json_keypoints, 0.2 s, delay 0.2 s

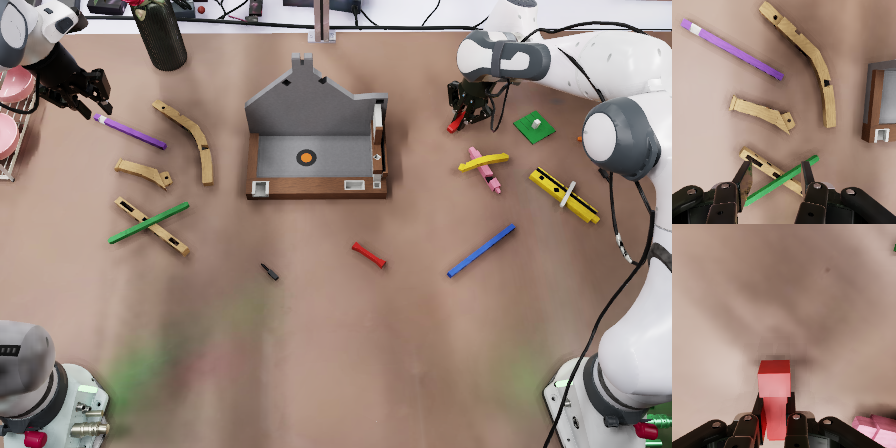R 665 -336 22, -14 16 -98, -77 -64 0, 18. L 517 458 261, 0 -25 -97, 2 -97 25, 44. Camera -188 0 1147, 45 -2 -89, -1 -100 1
{"right": {"points": [681.1, -355.3, 139.1, 679.3, -323.4, 21.8, 649.9, -348.1, 21.9]}, "left": {"points": [517.0, 487.5, 377.4, 517.5, 426.8, 269.1, 516.0, 488.7, 253.3]}}

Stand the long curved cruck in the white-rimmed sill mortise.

{"right": {"points": [677.9, -351.2, 182.6, 669.3, -325.5, 65.3, 653.6, -337.9, 65.4]}, "left": {"points": [517.1, 487.5, 377.6, 517.5, 426.5, 269.4, 515.9, 488.8, 253.4]}}
